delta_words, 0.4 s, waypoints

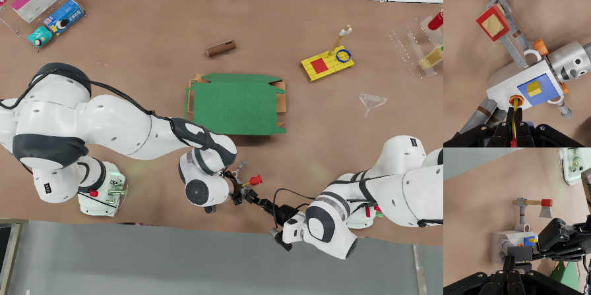R 143 999 64, -65 64 42, -53 -77 36, 0. L 79 1028 120, 40 91 15, -36 0 93, 6. Camera 1114, 1 96 26, 100 -1 0

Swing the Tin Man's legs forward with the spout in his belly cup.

R left 5 down 5 away 11 tipaway 1 cw 1 tipright 1 L left 51 up 80 near 11 cw 1 close 5
